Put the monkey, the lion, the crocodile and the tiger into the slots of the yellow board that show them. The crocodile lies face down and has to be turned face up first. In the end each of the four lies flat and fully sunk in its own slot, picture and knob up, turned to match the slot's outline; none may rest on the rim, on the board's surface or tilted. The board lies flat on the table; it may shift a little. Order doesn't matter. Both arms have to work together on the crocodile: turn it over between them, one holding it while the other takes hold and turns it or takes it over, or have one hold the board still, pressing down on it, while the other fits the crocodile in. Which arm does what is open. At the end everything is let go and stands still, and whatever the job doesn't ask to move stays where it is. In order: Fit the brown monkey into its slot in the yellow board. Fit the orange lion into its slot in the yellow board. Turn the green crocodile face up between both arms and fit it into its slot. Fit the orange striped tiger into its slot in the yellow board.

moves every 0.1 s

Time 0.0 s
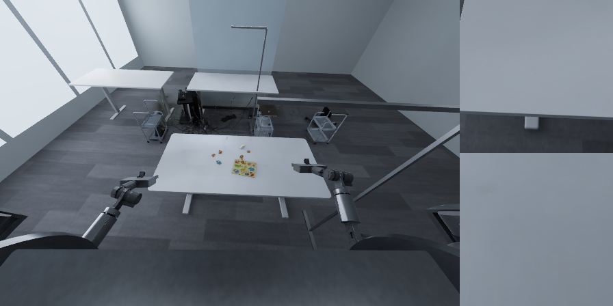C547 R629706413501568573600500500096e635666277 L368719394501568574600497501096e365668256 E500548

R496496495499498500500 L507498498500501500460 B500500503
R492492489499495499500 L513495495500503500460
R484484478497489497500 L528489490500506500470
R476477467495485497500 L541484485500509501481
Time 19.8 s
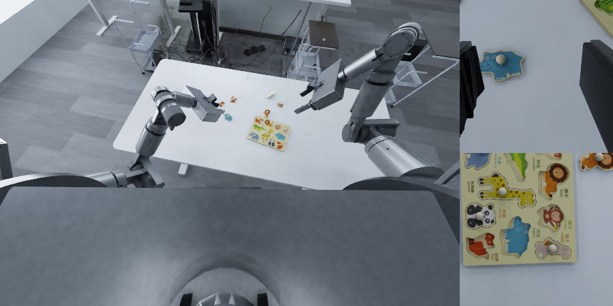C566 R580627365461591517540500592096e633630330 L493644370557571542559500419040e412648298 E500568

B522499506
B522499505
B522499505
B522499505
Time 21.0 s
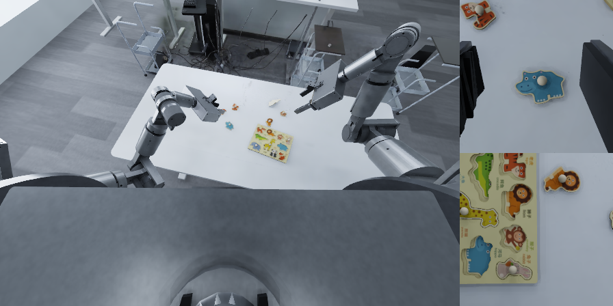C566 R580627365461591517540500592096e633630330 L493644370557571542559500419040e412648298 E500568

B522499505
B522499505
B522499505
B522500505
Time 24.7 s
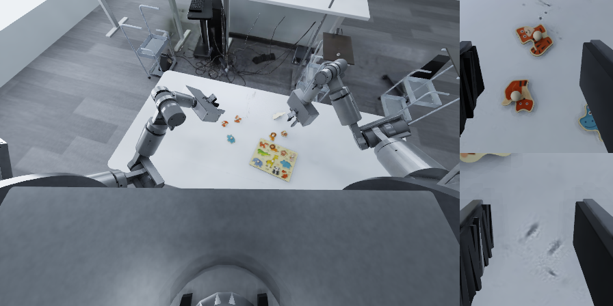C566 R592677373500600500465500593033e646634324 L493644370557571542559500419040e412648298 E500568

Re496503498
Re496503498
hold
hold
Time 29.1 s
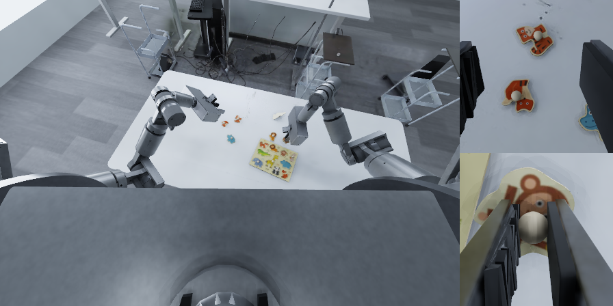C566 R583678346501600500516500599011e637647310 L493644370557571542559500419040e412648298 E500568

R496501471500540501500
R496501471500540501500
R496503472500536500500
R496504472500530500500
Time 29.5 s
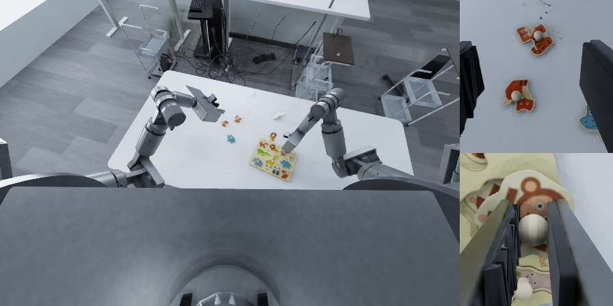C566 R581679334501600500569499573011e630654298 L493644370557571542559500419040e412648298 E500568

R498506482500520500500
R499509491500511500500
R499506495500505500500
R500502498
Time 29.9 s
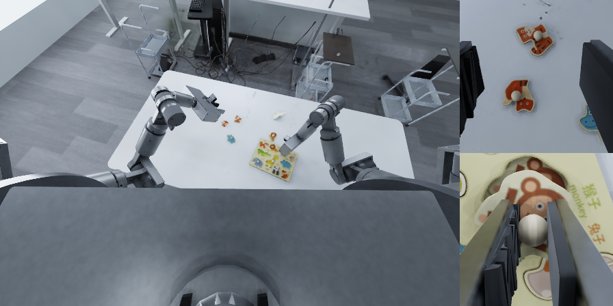C566 R581681330501600500579499561011e628657292 L493644370557571542559500419040e412648298 E500568

hold
hold
R499507501
R498514502
R500511501
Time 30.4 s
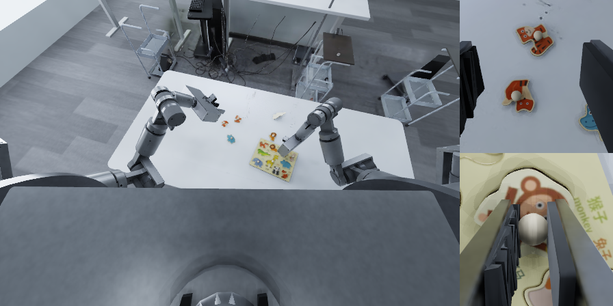C566 R580684330500600500579499561011e629657291 L493644370557571542559500419040e412648298 E500568

R501507500
R500505500
R500503500
R500503500
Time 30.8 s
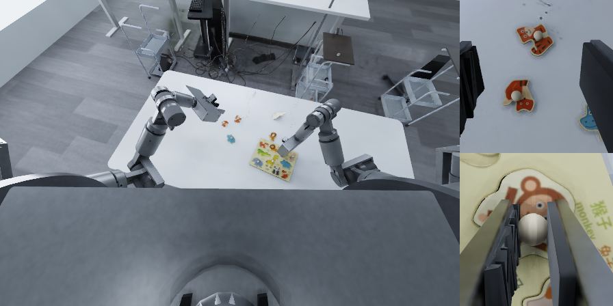C566 R580686330501600500579499561011e629658290 L493644370557571542559500419040e412648298 E500568

R500503500
R500502499
R501501500
R501501500e504499502
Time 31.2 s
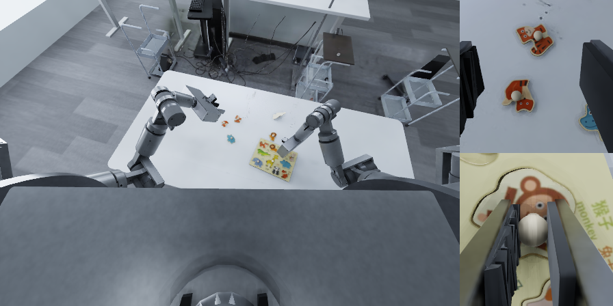C566 R580686330501600500579499561011e629658290 L493644370557571542559500419040e412648298 E500568

hold
hold
hold
hold
R500501500500499501490
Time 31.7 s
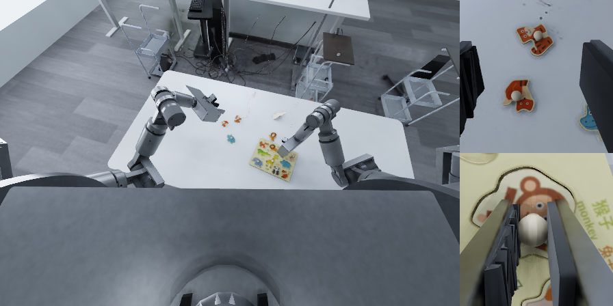C566 R581687330500600500579500561011e630658290 L493644370557571542559500419040e412648298 E500568

R500502500
R500502500500500500522
R500501500500500499522
R500500500500500500507
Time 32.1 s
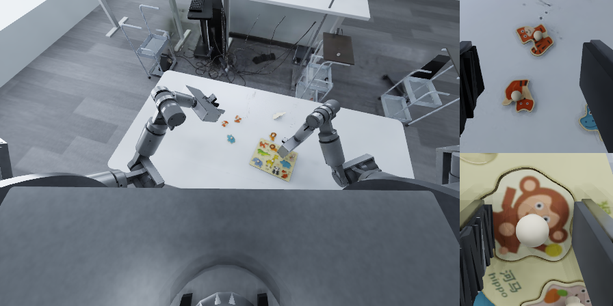C566 R581687330500600500579500562032e630658290 L493644370557571542559500419040e412648298 E500568

hold
hold
hold
R500493500
R500486500
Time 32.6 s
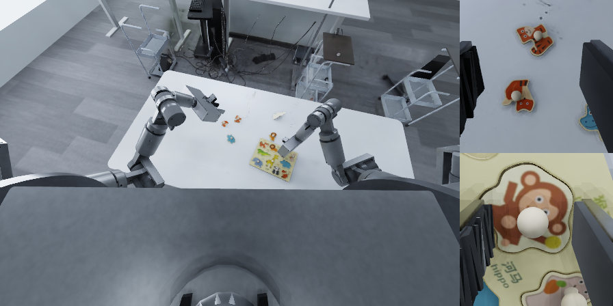C566 R581684330500600500579500562032e628656293 L493644370557571542559500419040e412648298 E500568

R495481509500502500500
R492478516500504500500
R485485532500509500500
R478494546500513501500
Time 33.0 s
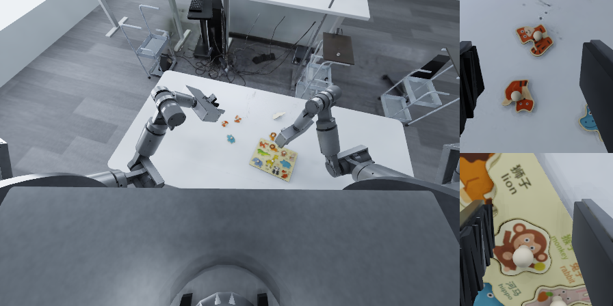C566 R576678341500600500585500553032e622653301 L493644370557571542559500419040e412648298 E500568

R477497544500512501500
R480499541500511500500
R486500528500506500500
R491499516500502500500
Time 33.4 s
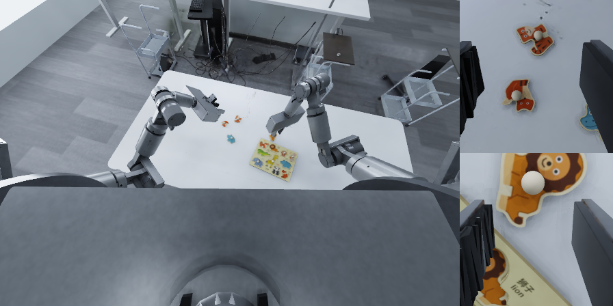C566 R568677357500600500591500541032e613648309 L493644370557571542559500419040e412648298 E500568

R496500508
hold
hold
hold
R500506499
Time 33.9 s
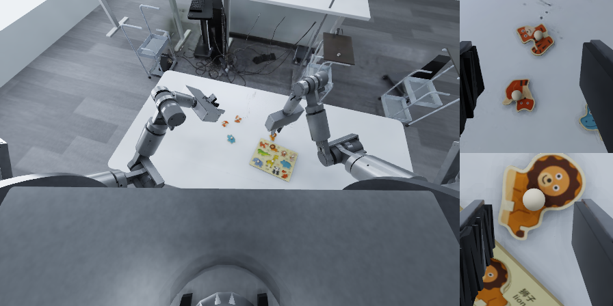C566 R568678357500600500591500541032e613648309 L493644370557571542559500419040e412648298 E500568

R500513499
R501516499
R501517499500501500500
R501514499
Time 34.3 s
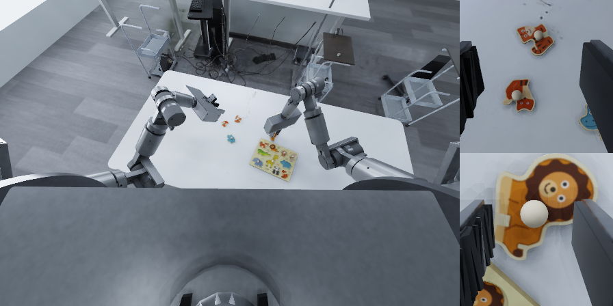C566 R568684357500600500591500540032e614649307 L493644370557571542559500419040e412648298 E500568

R501511499
R500508500
R500506500
R500503500500500500468
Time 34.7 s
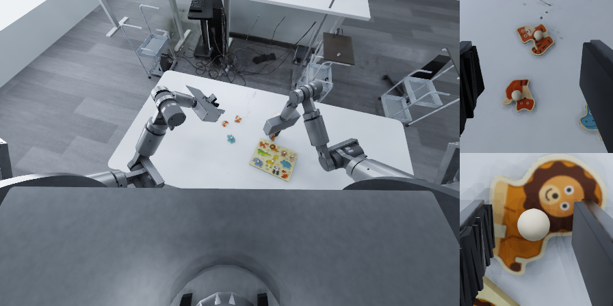C566 R568687357500600500592500540021e614650305 L493644370557571542559500419040e412648298 E500568

R500501500500500500468
R500500500500500500490
R500500500500500500490
R500501500500500500490
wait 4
R500493499500500500508
R500485499
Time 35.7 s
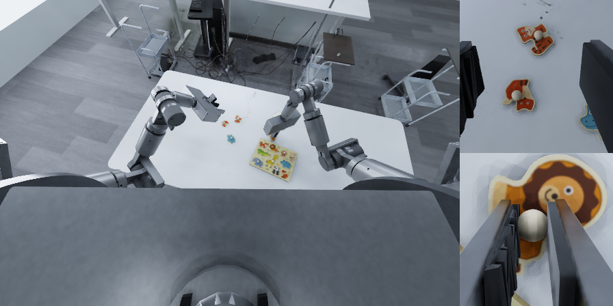C566 R568685357500600500592500540011e615650306 L493644370557571542559500419040e412648298 E500568

R499482491500489501500
R499482482500478501500
R500490475501467500500
R500497470501458500500
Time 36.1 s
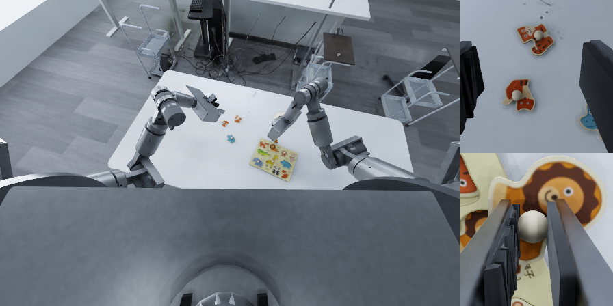C566 R567679347499600500567501574011e618650307 L493644370557571542559500419040e412648298 E500568

R500501470500462499500
R500503472500466499500
R500507481500477500500
R501510491500488500500
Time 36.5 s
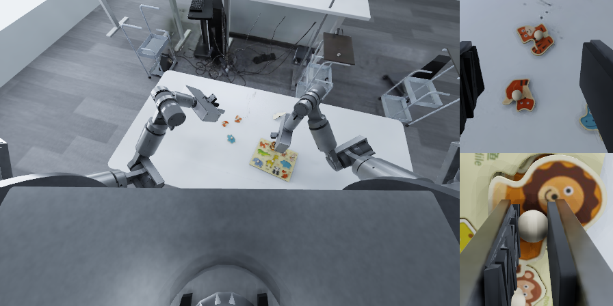C566 R567681337500600500527500596011e624651306 L493644370557571542559500419040e412648298 E500568

R501506496500494500500
R500502499
hold
hold
R501507499
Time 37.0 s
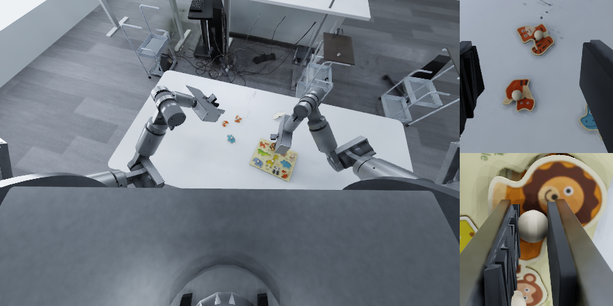C566 R567682337499600500527500596011e625651305 L493644370557571542559500419040e412648298 E500568

R501513499500501500500
R501511500
R500507500
R500505500
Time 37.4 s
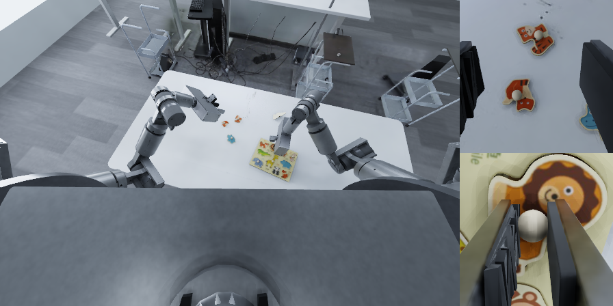C566 R567686337499600500527500596011e626652303 L493644370557571542559500419040e412648298 E500568

R500503499
R500503499
R500504500
R501502500
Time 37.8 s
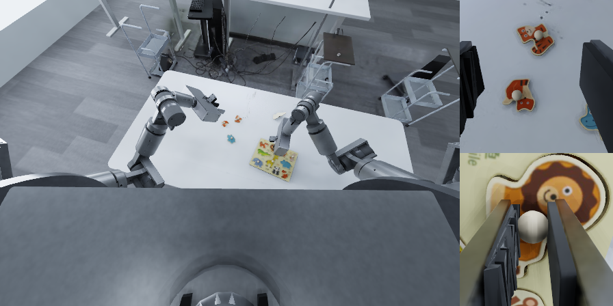C566 R567686337499600500528500596011e626652303 L493644370557571542559500419040e412648298 E500568

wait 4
R500500500
R500499501
R500500501
R500501500
R500502500
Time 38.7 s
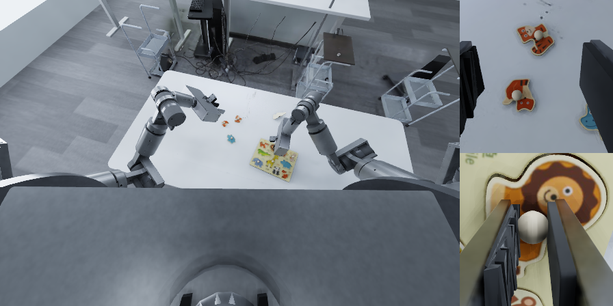C566 R568686337500600500527500596011e627652303 L493644370557571542559500419040e412648298 E500568

R500502500
hold
hold
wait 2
R500501500500500500490
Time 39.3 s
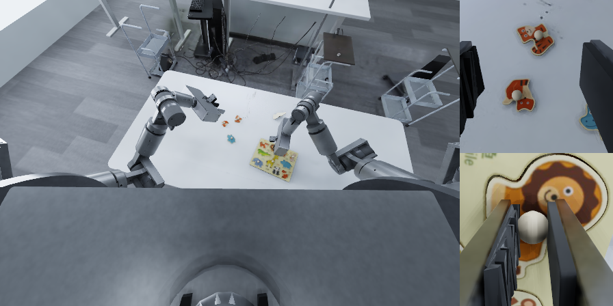C566 R568687337499600500527500596011e627652303 L493644370557571542559500419040e412648298 E500568

hold
R500501500500500500526
R500501500500500500526
R500501500500500500509
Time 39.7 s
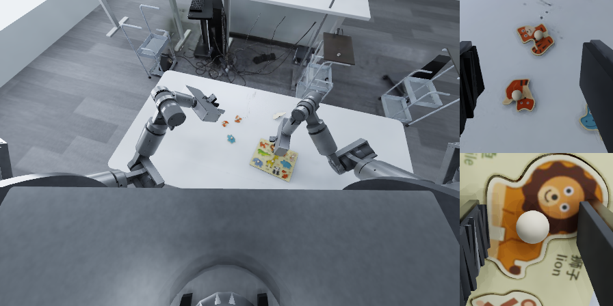C566 R568687337500600500527500596036e627652303 L493644370557571542559500419040e412648298 E500568

hold
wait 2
R500493500
R500485500
R502479513500498500500
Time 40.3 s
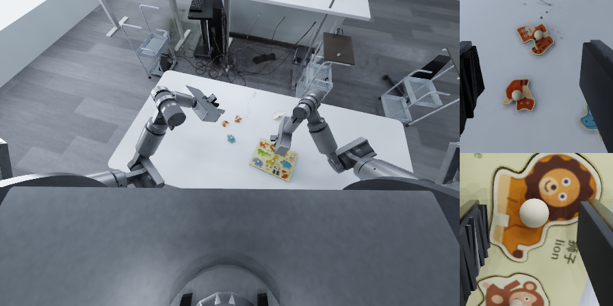C566 R568682338500600499526501596036e626651306 L493644370557571542559500419040e412648298 E500568

R506475525499496500500
R511482542499493501500
R515491555498490501500
R517494557497489500500
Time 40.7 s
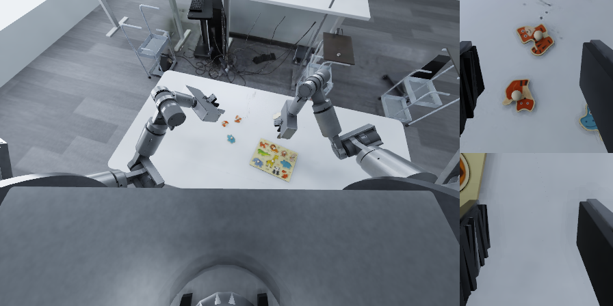C566 R573676357499600496513504599036e628642319 L493644370557571542559500419040e412648298 E500568

R517494558497488500500
R517495558497488500500
R517495558498489500500
R516494554498491500500
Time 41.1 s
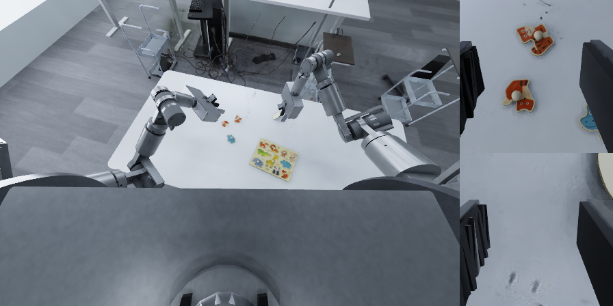C566 R581674382500600492494508599036e629629332 L493644370557571542559500419040e412648298 E500568

R514495549498492500500
R509496533499495500500e486483514
R505496519e487492506
R500499508
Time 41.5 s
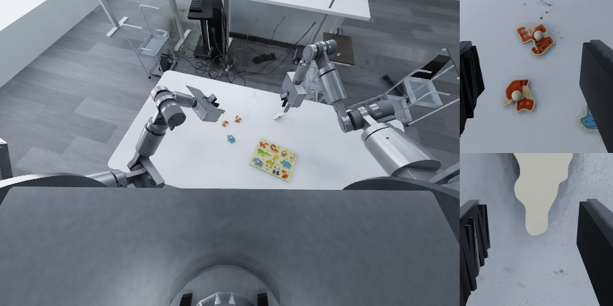C566 R585673395501600490488510599036e625621338 L493644370557571542559500419040e412648298 E500568

hold
hold
hold
R505506500499500498500
R511512501497501497500
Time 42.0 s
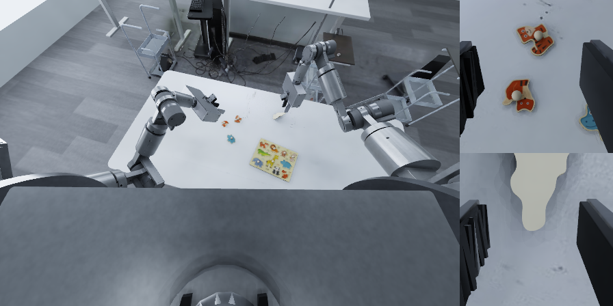C566 R587675395503599489489511599036e625621338 L493644370557571542559500419040e412648298 E500568

R510515500498502498500
R508516499499501499500
R505515498
R501513498e493508494
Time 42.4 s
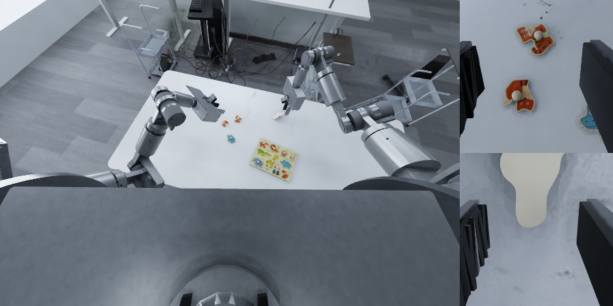C566 R590681395504599487490513599036e625623337 L493644370557571542559500419040e412648298 E500568

R500510499e491507494
R499507498
R500503499500500500464
R500501500500500500464
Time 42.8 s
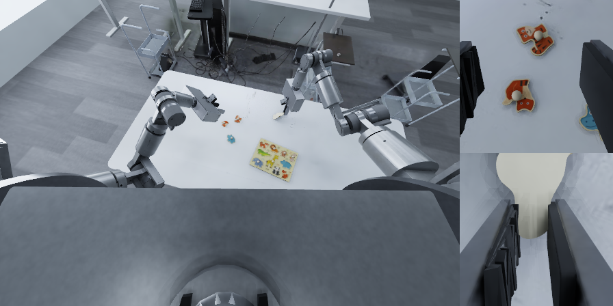C566 R590683395504599487490513599011e623624336 L493644370557571542559500419040e412648298 E500568

R500501500500500500490
R500501500500500500490
R500500500500500500490
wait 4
R500493500
R500486500
R497469500502507502490
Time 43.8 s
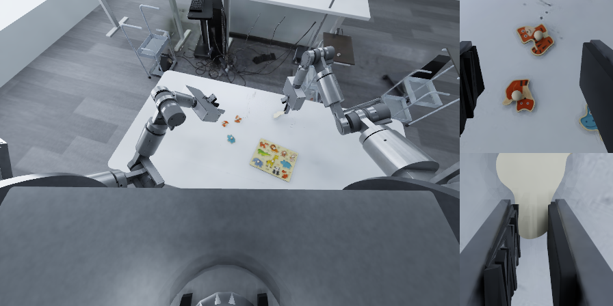C566 R589677394503599488492513599011e623624336 L493644370557571542559500419040e411648298 E500568

R495454499505515505490 Le492500507
R483452495508527510490 Le490500509
R471453490510537515490e489521482
R463463485508540519490e479529474
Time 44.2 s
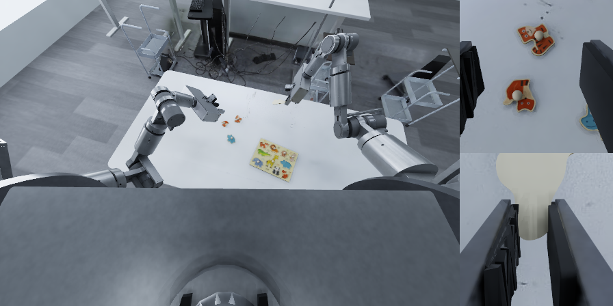C566 R580656392483598504538503593011e621629331 L493644371557571542559500419040e410648300 E500568

R457473482506541523490
R458478483502541525490
R459481482499540527490 Le492499508
R460481482496537530490 L500495503501505498500e485499513
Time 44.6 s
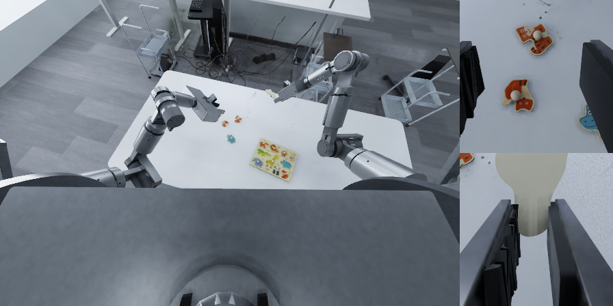C566 R561645385455585527581526552011e608642314 L494643370559570541557500418040e407647302 E500568

R460482482494535532490 L499490506502511496500
R460482482491533534490 L498484509504523489500
R460482481489530536490 L498479511507533484500
R459480481487527538490 L495477513510535480486
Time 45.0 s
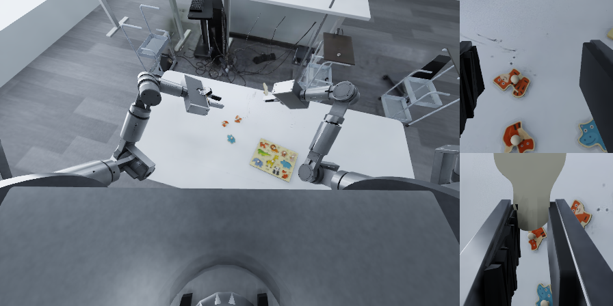C566 R544635378434558547568573505011e586649288 L494635373584553516518501402035e395645311 E500568

R458480480485523539490 L495476513512537475487
R454478479483519541490e459493429 L497476514513534472500
R451476477482517542490e465488426 L500473514514531470500
R455479478484511535490 L510478509510522476500
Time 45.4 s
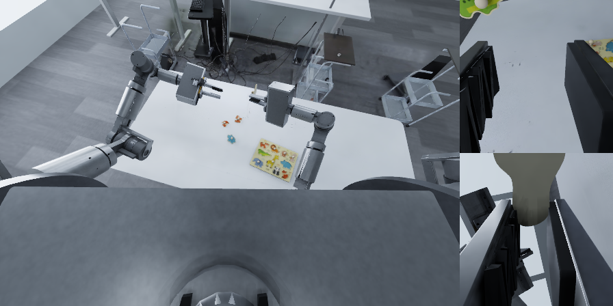C566 R524624370423525559509595471011e568645258 L495626377596515476473523407028e391637324 E500568

R457480478487506530490 L520481504506513482500
R470486485492504519490e498497468 L520491499502506492500
R481494490496501509490e507505485 L517498497
R492498496498500504490 L508500498
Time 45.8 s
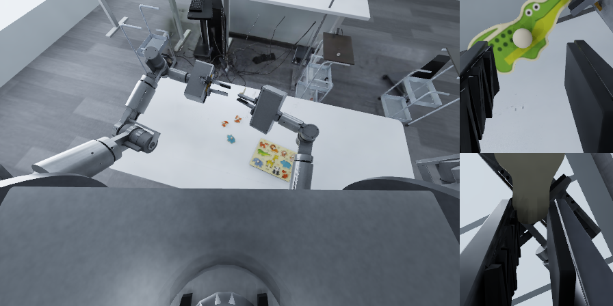C566 R512618365421511561483591462011e564642245 L503622377595505468468530410028e400631328 E500568

R498501499
L498500501
L498500501
hold
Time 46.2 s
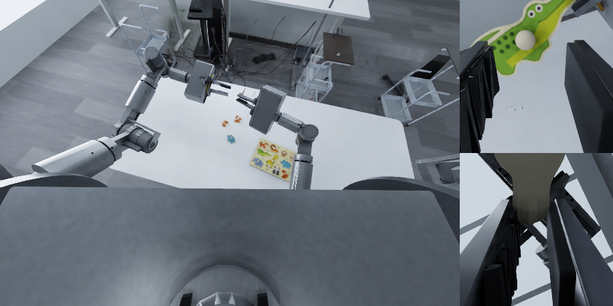C566 R512618365421511561482591461011e564642245 L503622377595505468468530410028e400631328 E500568

hold
hold
L505501499
L511502498
L515502498500501499500
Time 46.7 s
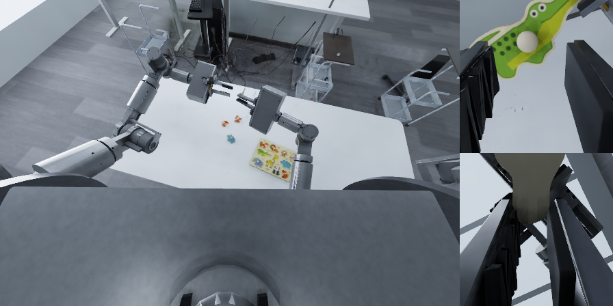C566 R512618365421511561482590461011e564642245 L507623376595505468468530410028e402630328 E500568

L517503499500502498500
L517502498
L516501496
L513501496
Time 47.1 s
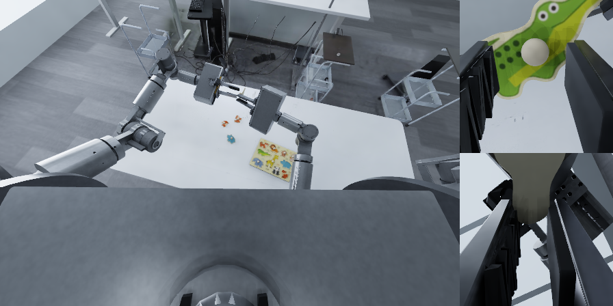C566 R512618365421511561482590461011e564642245 L513623375594503467467530410028e406628329 E500568

L510501496
L507501497
L504501498
L502501499500500500472
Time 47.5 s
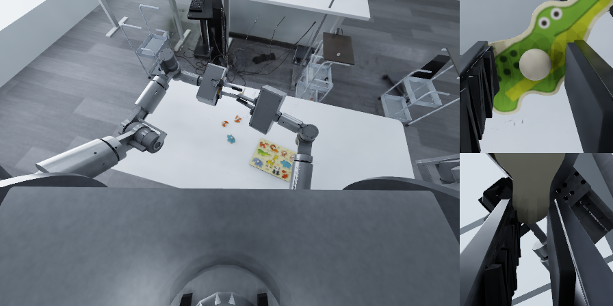C566 R512618365421511561482590461011e564642245 L516623374594503467467530410019e408627328 E500568

L501501500500500500472
L500500500500500500489
L500500500500500500489
L500501500500500500489
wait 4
R500500500500500500530 L500500500500500500508
R500500500500500500530
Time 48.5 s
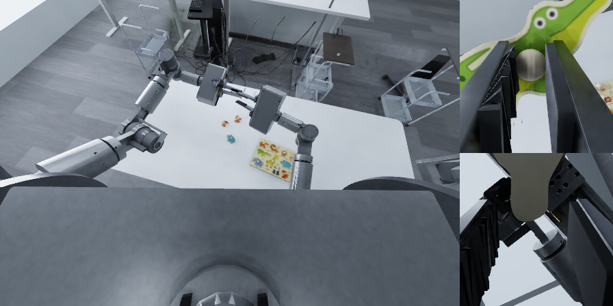C566 R512618365421511561482590461034e564642245 L516623374594503467467530410011e408627328 E500568

R501501500500500500512
hold
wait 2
R505499496 L493501502
R510499492 L487500505
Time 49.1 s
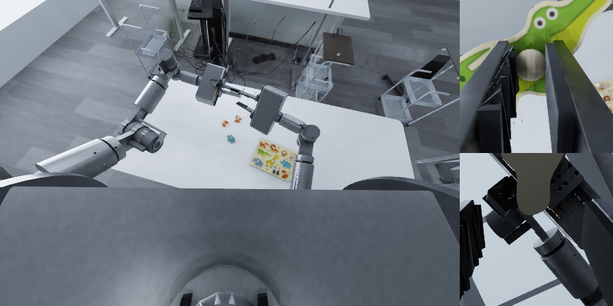C566 R514618363421510561482591461040e567644244 L513623375594504467467530410011e405628328 E500568

R522498485e528520494 L478506503498500506500
R532497479e540526493 L470512499495500512500
R542498481 L474526486490496524500
R551495485 L480537475486493536500
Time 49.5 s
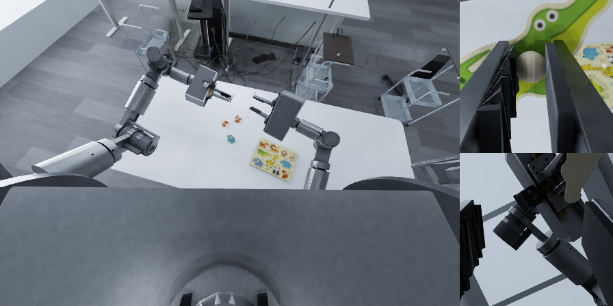C566 R529616355421510560482590461040e580650242 L503632371591528469465508407011e399631327 E500568

R554494493e557506500 L484538472485490539500
R555491499e574503504 L488532473486486540500
R550493500 L489530474488482540500
R544493500 L489528475491480539500
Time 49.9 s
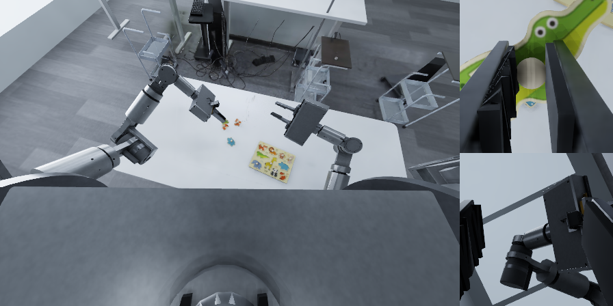C566 R552622354421510561481590461040e604660242 L497657359565573478497474404011e398635323 E500568

R530494500 L489528474494477537500
R517499500 L490529474496474536500
R508500499e519492495 L490533472500473535500
R502500499e497490493 L489536472504472534500e541493475
